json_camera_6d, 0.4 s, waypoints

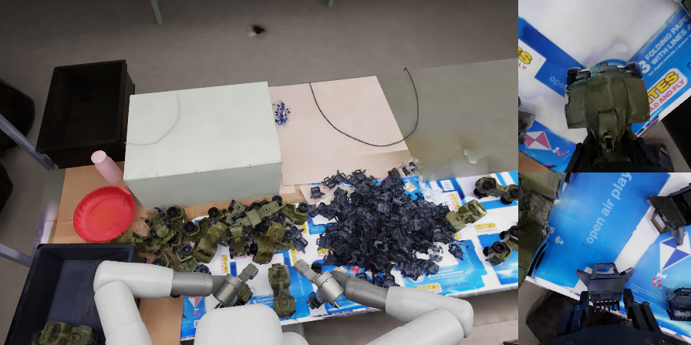R 218 473 1222, 2 50 87, 77 -56 31, 42. L -100 477 1203, -1 50 87, 79 53 -30, 25. Camera 1352, -1 -49 -87
{"right": {"position": [0.218, 0.473, 1.222], "rotation": [-0.641, -0.659, 0.393, 0.767, -0.563, 0.307], "gripper": 0.042}, "left": {"position": [-0.100, 0.477, 1.203], "rotation": [0.609, -0.685, 0.400, 0.793, 0.529, -0.301], "gripper": 0.025}}

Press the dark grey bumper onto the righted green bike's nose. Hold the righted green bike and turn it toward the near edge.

{"right": {"position": [0.181, 0.438, 1.161], "rotation": [-0.681, -0.732, -0.022, 0.634, -0.604, 0.483], "gripper": 0.000}, "left": {"position": [-0.095, 0.430, 1.144], "rotation": [0.817, -0.515, 0.261, 0.576, 0.699, -0.424], "gripper": 0.000}}
